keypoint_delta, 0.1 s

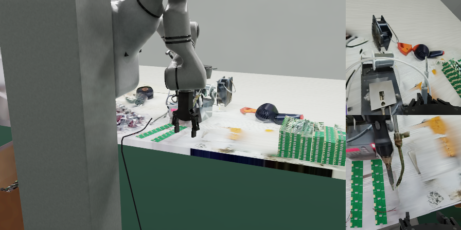R 39 435 1225, 0 100 -1, 78 0 -63, 64. L 102 310 1419, 57 81 12, 62 -33 -71, 13. Camera 487, 0 30 95, 100 0 0

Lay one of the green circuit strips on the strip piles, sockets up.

R481502517501500500504500503 L504496507488507506504499487
